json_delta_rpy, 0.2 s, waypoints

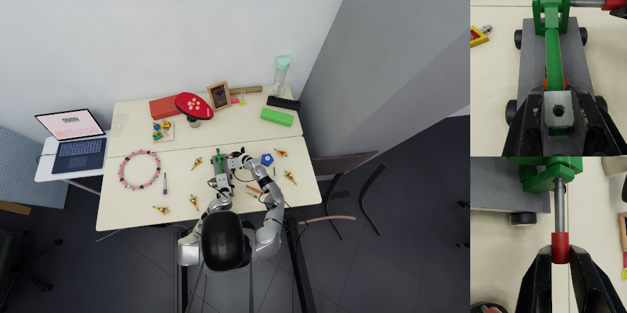R 433 -52 65, 58 54 -61, 71 3 70, 14. L 319 16 61, 85 8 -52, 10 -100 -1, 19. Camera 45 -41 994, 38 -2 -93, -9 -100 -2

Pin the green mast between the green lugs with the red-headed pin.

{"right": {"position": {"x": -3.5, "y": 19.7, "z": 4.0}, "rotation": {"roll": 0.1, "pitch": -1.0, "yaw": 2.1}, "grip": 0.00}, "left": {"position": {"x": -0.4, "y": -1.8, "z": -0.2}, "rotation": {"roll": -0.1, "pitch": -0.2, "yaw": -0.3}, "grip": 0.00}}
